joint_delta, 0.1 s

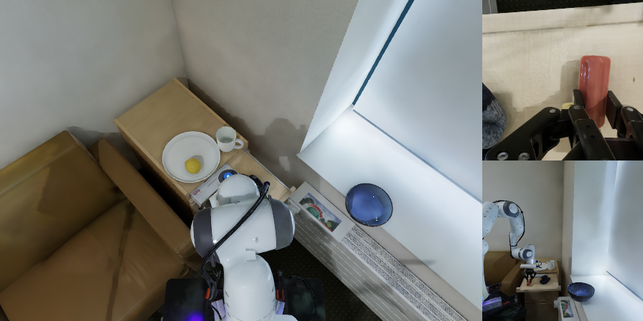R joints 8 30 -1 -139 -9 162 -24, 435 49 -5, -12 -8 -99, -63 78 1, 28. Camera 66 46 1290, 44 -1 -90, 1 -100 2

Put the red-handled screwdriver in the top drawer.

R511521491516494510510476
